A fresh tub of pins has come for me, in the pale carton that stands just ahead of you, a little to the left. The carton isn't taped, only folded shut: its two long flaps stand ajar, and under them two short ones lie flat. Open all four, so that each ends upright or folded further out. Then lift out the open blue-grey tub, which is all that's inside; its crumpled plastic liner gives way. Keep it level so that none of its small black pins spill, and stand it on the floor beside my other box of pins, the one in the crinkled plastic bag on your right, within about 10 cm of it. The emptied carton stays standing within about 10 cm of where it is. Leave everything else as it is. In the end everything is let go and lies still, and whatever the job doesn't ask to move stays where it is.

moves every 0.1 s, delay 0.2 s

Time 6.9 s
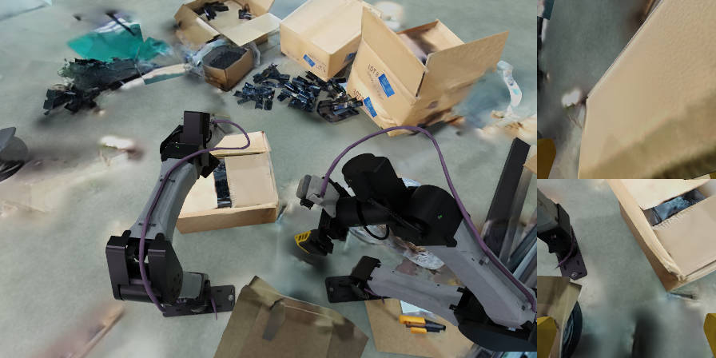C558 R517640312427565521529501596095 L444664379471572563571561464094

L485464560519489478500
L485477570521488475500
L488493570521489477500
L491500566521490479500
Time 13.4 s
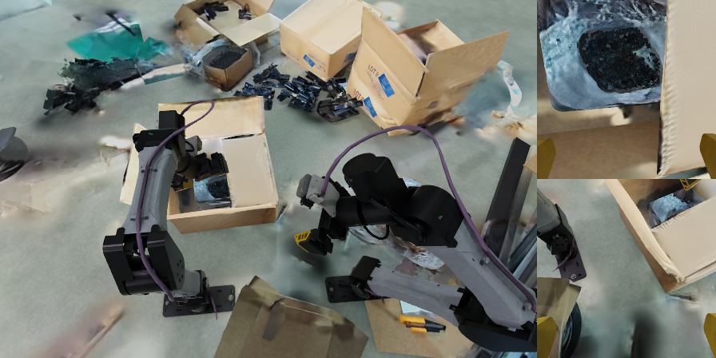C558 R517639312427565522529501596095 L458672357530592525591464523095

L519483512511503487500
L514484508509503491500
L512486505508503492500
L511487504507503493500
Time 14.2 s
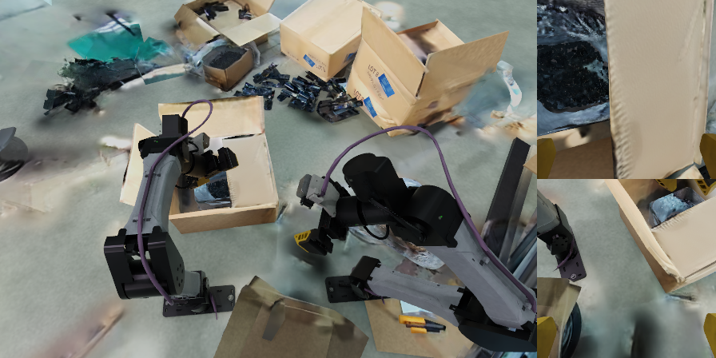C558 R517639312427565522529501596095 L466670362547582534582446518095

hold
hold
hold
hold
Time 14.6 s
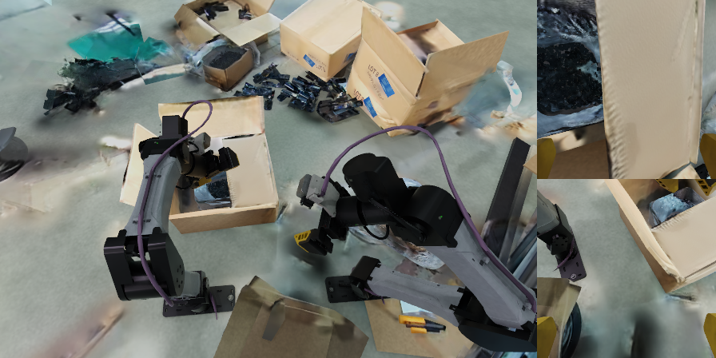C558 R517639312427565522529501596095 L467670362549580534581444516095

L507509500
L515518502
L521525503
L521527507
L521522511502497502500
L522517513502497502500
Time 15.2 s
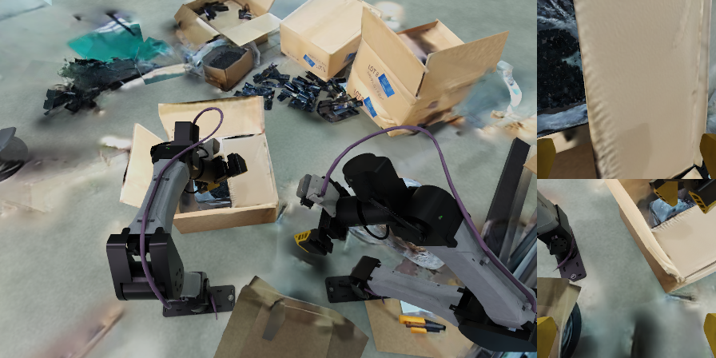C558 R517639312427565522529501596095 L474676360551581531581443515095

L521501515502496502500
L520491514501496502500
L514476513500495502500
L517459512
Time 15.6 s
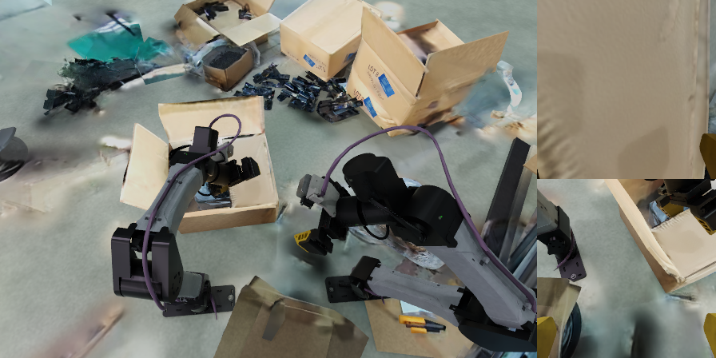C558 R517639312427565522529501596095 L481680361550581531582444514095

L523445512503500496500
L529441511503502494500
L540445509500501492500
L545452505496499493500
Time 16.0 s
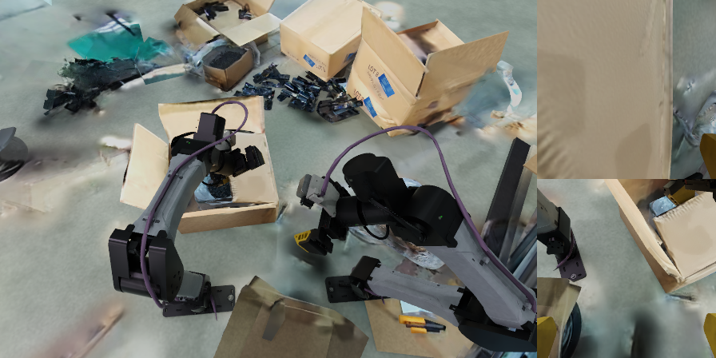C558 R517639312427565522529501596095 L485667364547581535582445515095

L555465505494498493500
L562475506494497494500
L566497509494495498500
L567512513494494502500
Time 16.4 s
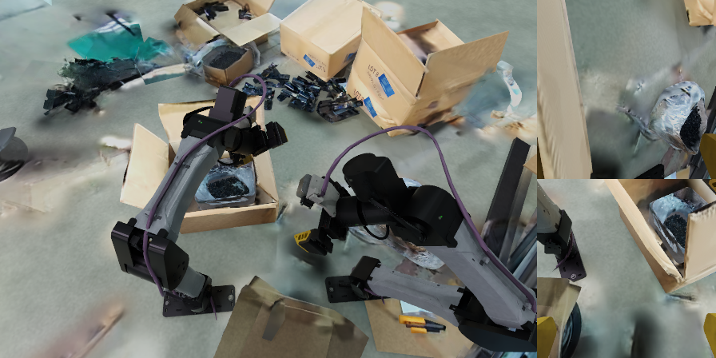C558 R517639312427565522529501596095 L503649367557574536577437508095

L563531517496493506500
L558541522498492508500
L544546522501491509500
L533545522502492509500
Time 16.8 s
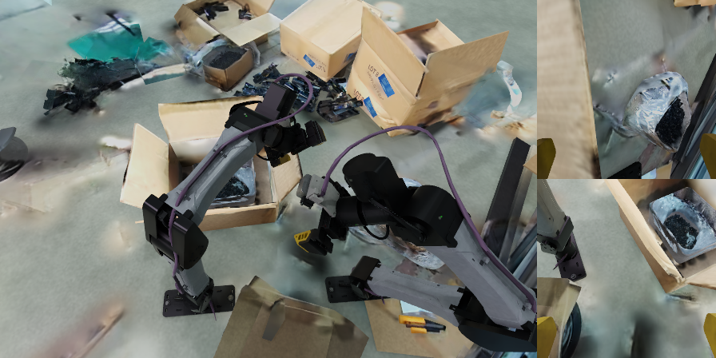C558 R517639312427565522529501596095 L527652366558577529578438510095

L501519520506491507500
L476497518508491506500
L449477515510490506500
L431461512511491506500
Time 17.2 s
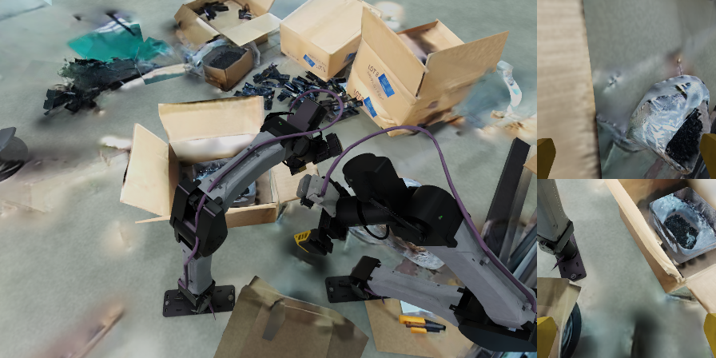C558 R517639312427565522529501596095 L537665368551582528582445513095

L421453507512492507500
L420456503511493509500
L420469498509494512500
L420478495506495514500
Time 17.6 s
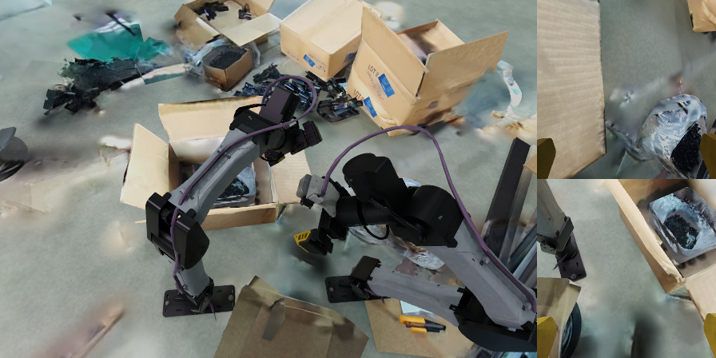C558 R517639312427565522529501596095 L518651371547578542581444515095

L417485492505496517500
L415488489504497519500
R492500516500498498460 L415490486504499520500
R485500532501495497460 L415492484503500521500
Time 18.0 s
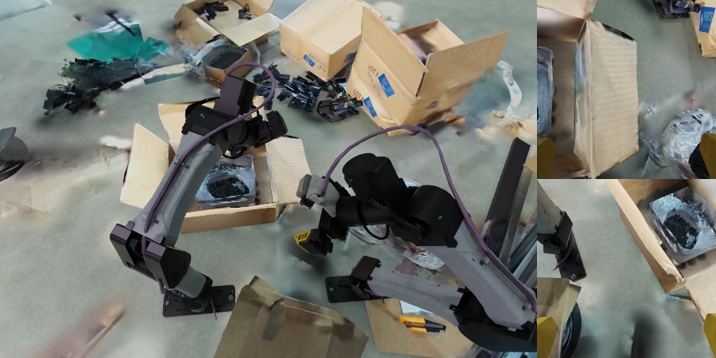C558 R517639312427565522529501596095 L494641369537577551585449515095

R473499554501491495468 L416493484503501521500
R463498565502486494489 L418493483502501520500
R457495569504482495494 L420491483502502519500
R456494569506480497500 L422488483503503519500
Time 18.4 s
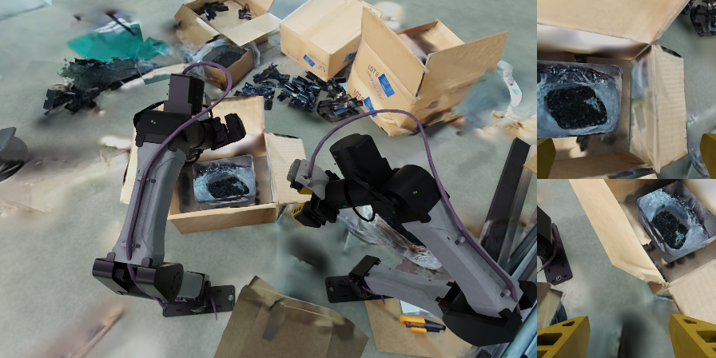C558 R513641324432570521530500596048 L467637365521580556591463518095

R455503558507480497500 L424485483503505518500
R453510547507480497500 L426485483503505518500
R452527529505481495500 L437487485503506516500
R450538518504482494500 L447491489502507514500
